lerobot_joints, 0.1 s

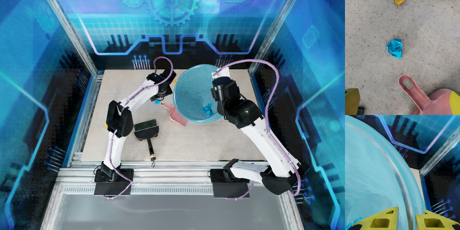R joints 36 66 83 -49 47 -4, 305 -230 405, 90 -23 -36, -6 -90 44, 8. L joints -34 124 116 -63 -19 -57, 436 70 151, 43 11 -90, 41 -91 9, 76. Camera -171 -9 967, 50 1 -87, 0 -100 -1
{"right_j1.pos": 36.5, "right_j2.pos": 66.0, "right_j3.pos": 83.5, "right_j4.pos": -48.7, "right_j5.pos": 46.9, "right_j6.pos": -4.2, "right_grip.pos": 9, "left_j1.pos": -34.3, "left_j2.pos": 124.4, "left_j3.pos": 115.6, "left_j4.pos": -62.8, "left_j5.pos": -19.0, "left_j6.pos": -57.5, "left_grip.pos": 82}

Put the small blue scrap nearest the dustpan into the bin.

{"right_j1.pos": 36.5, "right_j2.pos": 66.0, "right_j3.pos": 83.5, "right_j4.pos": -48.7, "right_j5.pos": 46.9, "right_j6.pos": -4.2, "right_grip.pos": 0, "left_j1.pos": -33.1, "left_j2.pos": 131.7, "left_j3.pos": 122.4, "left_j4.pos": -68.7, "left_j5.pos": -22.2, "left_j6.pos": -64.0, "left_grip.pos": 83}
